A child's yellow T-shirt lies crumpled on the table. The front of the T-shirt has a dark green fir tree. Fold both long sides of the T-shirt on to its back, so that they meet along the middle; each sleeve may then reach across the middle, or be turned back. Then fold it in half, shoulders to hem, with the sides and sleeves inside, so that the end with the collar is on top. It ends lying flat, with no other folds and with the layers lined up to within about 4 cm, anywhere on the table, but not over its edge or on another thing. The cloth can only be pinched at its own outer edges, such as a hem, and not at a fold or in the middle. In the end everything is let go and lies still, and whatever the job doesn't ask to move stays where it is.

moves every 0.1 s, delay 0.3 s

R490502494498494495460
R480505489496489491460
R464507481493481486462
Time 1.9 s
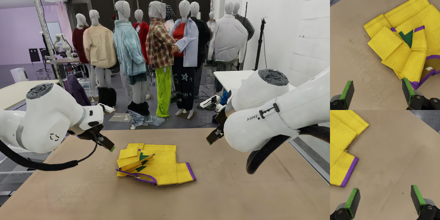C525 R547609402481583553580482557083e593510270 L436614405519586548582513444082e385509279

R457509477491475482471
R452513475488471482480
R453515477487469483489
R459525480487468485500
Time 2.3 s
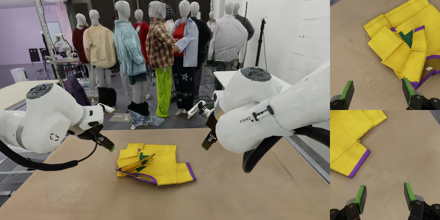C525 R537612396484589543562475575058e592509272 L436614405519586548582513444082e385509279

R463531481486468487500
R472536485486469490500
R476537490486471492500
R485531495490479495500
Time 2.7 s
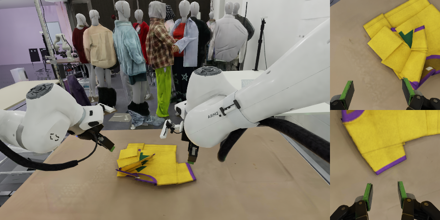C525 R519620385493598520514481597043e586509283 L436614405519586548582513444082e385509279

R490524496493485497500
R496509498497492499500
R498501499
R499498500
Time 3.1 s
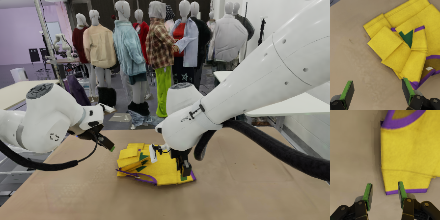C525 R510635381500600502476498597043e577512298 L436614405519586548582513444082e385509279

hold
hold
R501502500
R502505501
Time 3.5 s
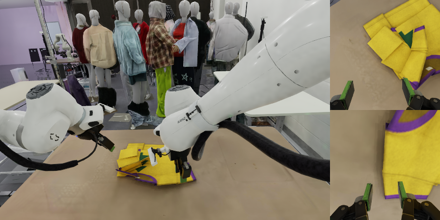C525 R510637381500600500472500596043e576513300 L436614405519586548582513444082e385509279

R502507503
R501508504
R501507504
R501506503
R501507503
R501508502
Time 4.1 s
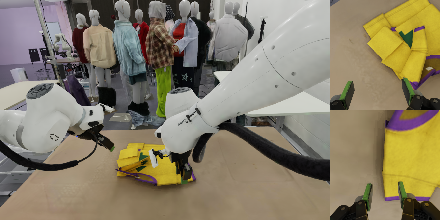C525 R510639381500600500472500596043e576514301 L436614405519586548582513444082e385509279

R500507502
R500507502
R500507502
R501507501
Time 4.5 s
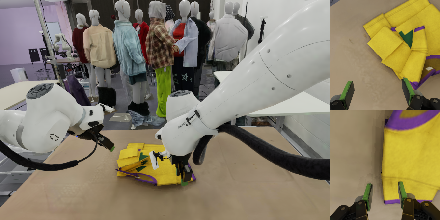C525 R511641381500600499472501596043e575514302 L436614405519586548582513444082e385509279

R501507501
R501507502
R500507502
R500507502
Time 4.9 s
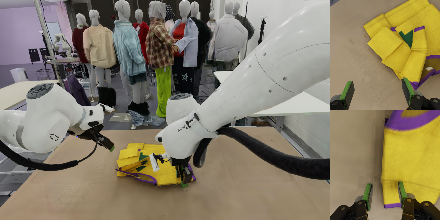C525 R511644381500600499472501596043e574515304 L436614405519586548582513444082e385509279

R500507502
R500508501
R500500500
R500500500
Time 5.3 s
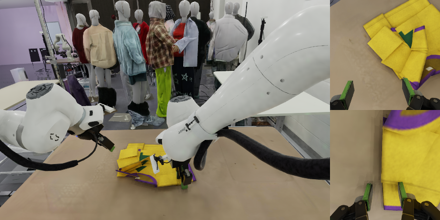C525 R511646382500600500472500596043e574515305 L436614405519586548582513444082e385509279

hold
hold
R500501500500500500460
R500502500500500500460
R500503500500500500460
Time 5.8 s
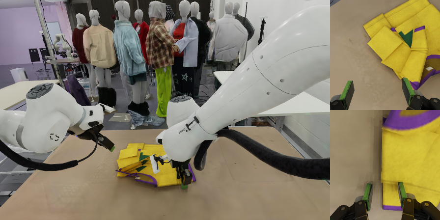C525 R511646382500600500472500596043e574515305 L436614405519586548582513444082e385509279

R502504499500500500469
R503506499499500500477
R504507500500500499485
R503507501500500499489
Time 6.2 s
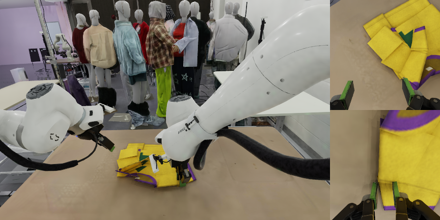C525 R510645382500600500472499596020e574515304 L436614405519586548582513444082e385509279

R503507501500500499489
R503506501500500500489
R503506501
R503506501
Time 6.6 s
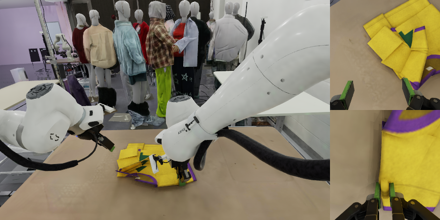C525 R510645382500600500472500596012e574515304 L436614405519586548582513444082e385509279

R502506500
R502506500
R502506500
R503497499
R504487499499501500490
R507471497
R506459497500502500490
R508451493500503499490
R511449492500504498490
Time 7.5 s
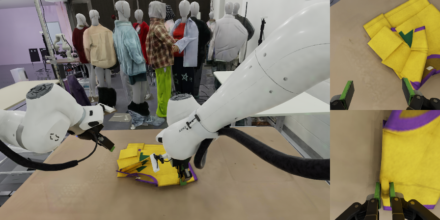C525 R511642381500600500473500596012e575514302 L436614405519586548582513444082e385509279

R514446490500504498490
R516446489500505498490
R518449487500506497490
R519449486500507497490
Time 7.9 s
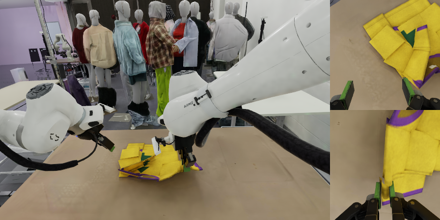C525 R515622379502600500477501597012e582511291 L436614405519586548582513444082e385509279

R520449486500507496490
R521448486500507496490
R521447486500507496490
R521446486501507496490
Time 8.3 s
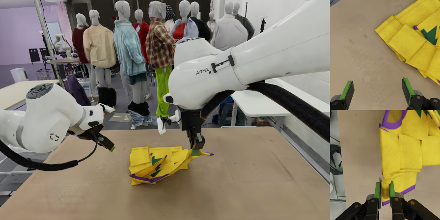C525 R522604374505600499485501599012e588509280 L436614405519586548582513444082e385509279

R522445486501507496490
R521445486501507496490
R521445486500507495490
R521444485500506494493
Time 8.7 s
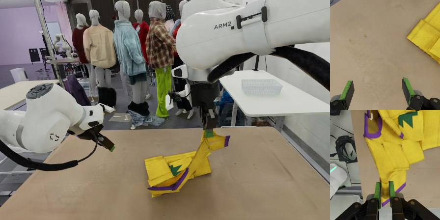C525 R532579367511599499497501600012e593510270 L436614405519586548582513444082e385509279

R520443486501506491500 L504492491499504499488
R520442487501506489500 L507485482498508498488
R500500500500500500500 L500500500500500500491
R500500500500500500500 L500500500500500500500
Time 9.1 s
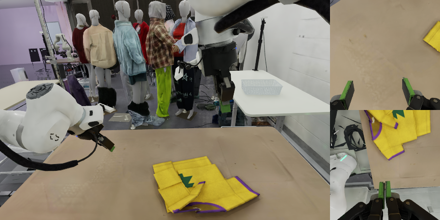C525 R541556360519598498507501600001e595510266 L436613405520586548581513443081e385509279

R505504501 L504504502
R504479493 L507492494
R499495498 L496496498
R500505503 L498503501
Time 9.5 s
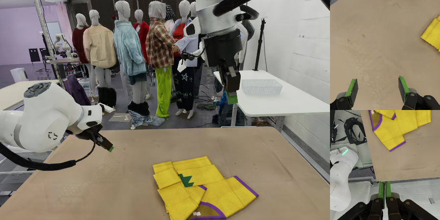C525 R544551359524597498510500600001e594510267 L437612403521586546579513440070e384510277

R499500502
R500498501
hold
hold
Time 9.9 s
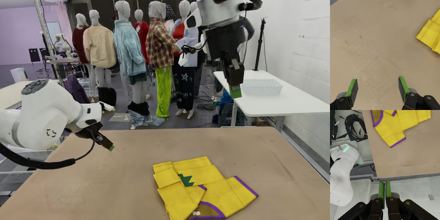C525 R544548358525597498510500600001e594510267 L438611402522586546579512439070e382510276

hold
R509505500500500505540 L512501494498500501472
R517510500501500511540 L524501489496499501472
R532519499502499520540 L542502481494498502474
R539524498502499524540 L549502478493498503483
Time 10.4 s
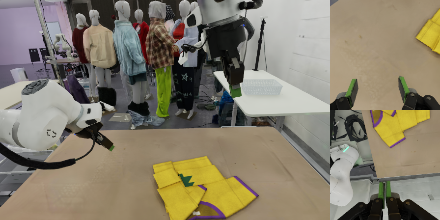C525 R544548358524597498510500599002e595511265 L438611402522586546579512439069e383510276

R546529499502499527540 L556503474492498504492
R546530501502499529540 L557502474491497504500
R542528500502499527535 L557503474491497504500
R539524500502499524527 L558503474491497504500
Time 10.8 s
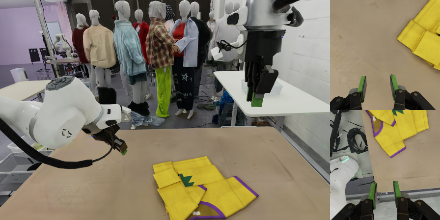C525 R558555358496600500510500600032e605516251 L456612393520590538579508439042e387510277

R526516500502499517518 L559503475492497504500
R519512501501499513510 L559502475492498504500
R507505500500499506500 L558503474491498504500
R502501501 L557503474491497505500
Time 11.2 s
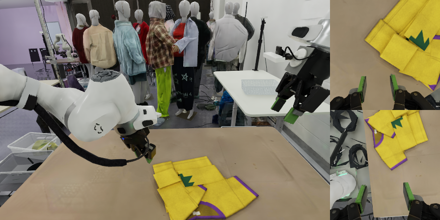C525 R576565358460592502509502600065e616524239 L481614381514595527581505441042e395510285

R498499501 L556511476491497505500
L556519476491497505500
L544534481491497505500
L534540486492497505500
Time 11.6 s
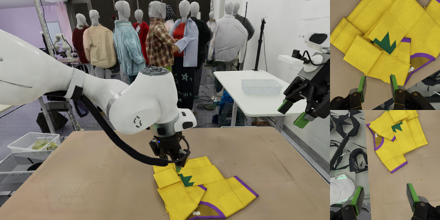C525 R579568358453588502508502600071e619526237 L505616370508599515582502443042e406513298

L519534493494498503500
L511525497496499502500
L503508500
hold
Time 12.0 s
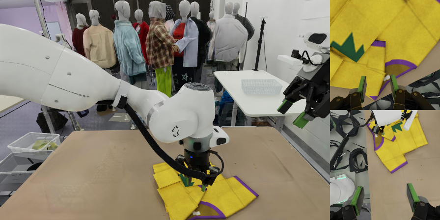C525 R579567358453588502508502600071e619526238 L522630362501600502584500446042e419521314

L499497501
L498498501
hold
hold
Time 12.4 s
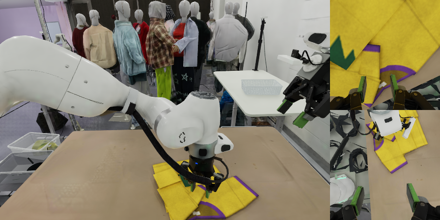C525 R579567358453588502508502600071e619526238 L524635361500600499585499447042e422525317

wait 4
L499503499
L499506499
L499508499
L500508499
L499508500
L500507500
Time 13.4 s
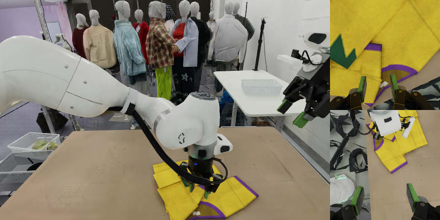C525 R579567358453588502508502600071e619526238 L524635361500600500585500447042e422525317

L500508500
L501508500
L501508501
L501508501
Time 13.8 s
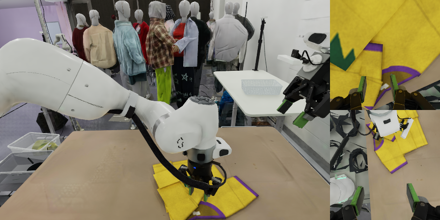C525 R579567358453588502508502600071e619526238 L523638360500600500585500447042e422525318

L501508501
L502508501
L502508501
L501508501
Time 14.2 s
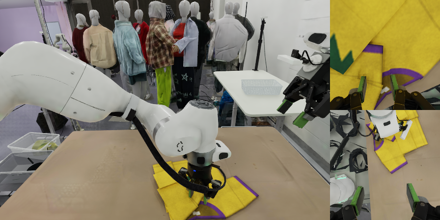C525 R579567358453588502508502600071e619526238 L523641360500600499585500447042e423526319

L501508501
L501508501
L500500500
hold
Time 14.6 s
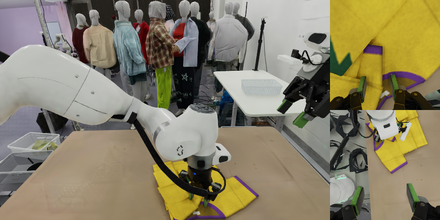C525 R579567358453588502508502600071e619526238 L523644360500600500585500447042e424526319

hold
hold
L500502500500500500460
L500502500500500500460
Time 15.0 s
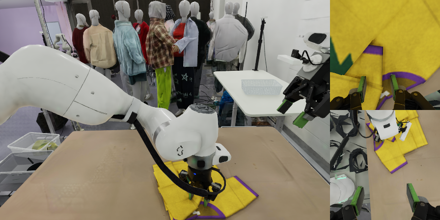C525 R579567358453588502508502600071e619526238 L523644360500600500585500447042e424526319

L500503500500500500461
L500505499500500500469
L500506500500500500477
L499507501500500500486
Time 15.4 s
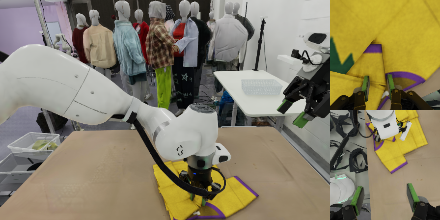C525 R579567358453588502508502600071e619526238 L523643360500600500585500447027e424526319

L498507502500500501489
L498507502499500501489
L498507502499500501489
L498507501
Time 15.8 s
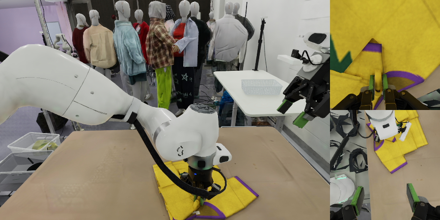C525 R579567358453588502508502600071e619526238 L523643360500600500585500447012e424526319

L498507501
L498507501
L498507501
L498507501
L496498501500499500490
L494489501500497500490
L489475500501495500490
L488464499501494500490
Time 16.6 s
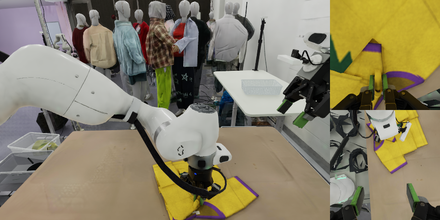C525 R579567358453588502508502600071e619526238 L523643360500600500585500447012e423526318

L482457498503491500490
L478456499504488499490
L473455498506485498490
L470456497507483498490
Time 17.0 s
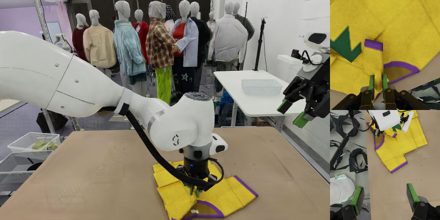C525 R579567358453588502508502600071e619526238 L519633360500600502589501454012e418521313

L467459498509481497490
L466460498509481496490
L465460498510480494490
L465460498510480493490
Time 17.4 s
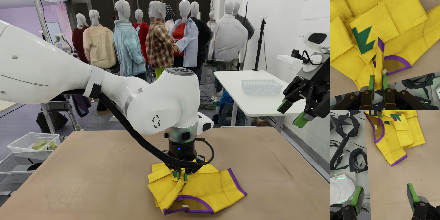C525 R579567358453588502508502600071e619526238 L508614360502599511597501476012e407513297

L465460498510480493490
L465460498510480492490
L464459499510480492490
L463459498510480491490
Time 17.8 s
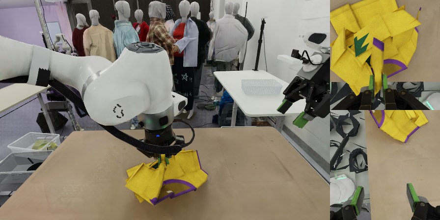C525 R579567358453588502508502600071e619526238 L494596360505596526600494505012e393510277

L463458498509480489490
L463457498509481488490
L462457498509481489490
L462457498509481489490
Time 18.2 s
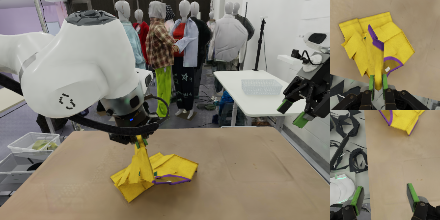C525 R579567358453588502508502600071e619526238 L479579359507591542592478533012e381515257

L463456498508481492490
L462455499506482494490
L464453499505482500490
L465452499504483504490
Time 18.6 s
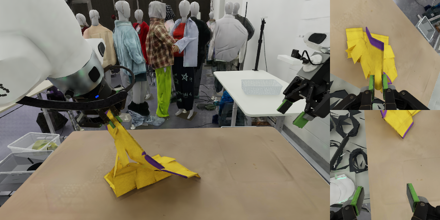C525 R579567358453588502508502600071e619526238 L463560359508583556574457552012e374524240

L467452498503482509490
L468452498502483511490
R487501498501500502500 L470452499500483513490
R473502497501500505500 L471453500498483514490
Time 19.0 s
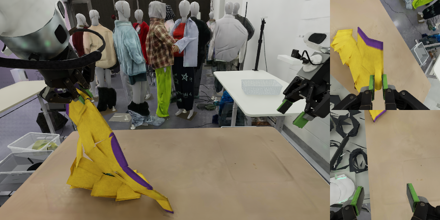C525 R579567358453588502508502600071e619526238 L448541358493578562559453566012e378529232

R452505495501500508500 L475457499491484514490
R441506494501500511500 L479460498486486512490
R433506494502500512500 L483465499483488510490
R432506494502500512500 L486469498483489509490
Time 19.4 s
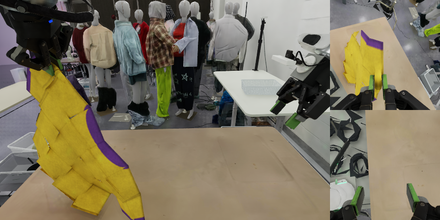C525 R571568357448586502507502600071e620527237 L434523357464575555549464580012e391525238

R432505495502500512500 L491477496485491507490
R431503496501500513500 L493480498488493506490
R432500498501500513500 L495486499492495504490
R431499500502500513500 L498490498494497503490
